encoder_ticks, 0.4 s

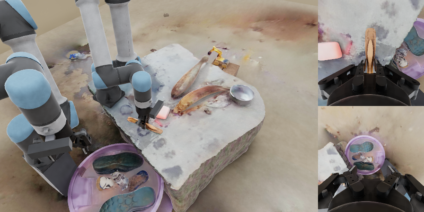R joints -205 -117 117 -89 -90 18, 322 -234 312, -2 0 -100, -68 -74 1, 85. L joints -219 -95 143 -137 -90 -45, 338 132 73, 0 0 -100, 10 -99 0, 22. Camera 727 -357 876, -36 57 -73, 85 53 0
-281,715,3377,1039,1019,2251,85,-442,961,3671,489,1025,1541,22

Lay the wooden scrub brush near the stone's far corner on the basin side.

-281,715,3377,1039,1019,2251,85,-396,1145,3476,499,1025,1728,0
